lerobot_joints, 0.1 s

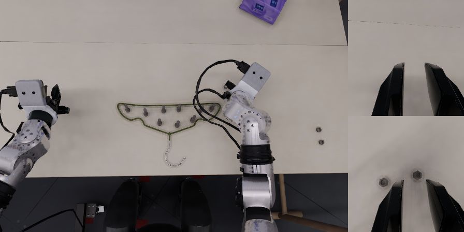R joints -54 -14 6 31 69 47 -67, 426 -159 56, 55 -28 -78, -46 -89 0, 25. L joints -6 74 -17 -6 -84 11 26, 339 334 93, 85 21 -48, 24 -97 0, 22. Camera 151 24 719, 26 -1 -97, 15 -99 5
{"right_j1.pos": -53.8, "right_j2.pos": -14.3, "right_j3.pos": 6.0, "right_j4.pos": 30.7, "right_j5.pos": 68.6, "right_j6.pos": 47.0, "right_j7.pos": -66.7, "right_grip.pos": 30, "left_j1.pos": -5.7, "left_j2.pos": 74.3, "left_j3.pos": -16.6, "left_j4.pos": -6.1, "left_j5.pos": -84.1, "left_j6.pos": 10.6, "left_j7.pos": 25.6, "left_grip.pos": 27}

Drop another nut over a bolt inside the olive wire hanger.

{"right_j1.pos": -55.2, "right_j2.pos": -14.3, "right_j3.pos": 6.5, "right_j4.pos": 34.9, "right_j5.pos": 66.4, "right_j6.pos": 43.9, "right_j7.pos": -64.9, "right_grip.pos": 30, "left_j1.pos": -5.7, "left_j2.pos": 74.3, "left_j3.pos": -16.6, "left_j4.pos": -6.1, "left_j5.pos": -84.1, "left_j6.pos": 10.6, "left_j7.pos": 25.6, "left_grip.pos": 27}
